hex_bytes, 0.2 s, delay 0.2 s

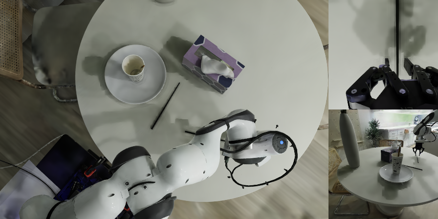R 285 1303 64, -27 96 4, 25 3 97, 40. Camera 1321, 0 99 16, 100 0 0

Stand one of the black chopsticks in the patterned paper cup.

8067EE81E81180F81B8CE
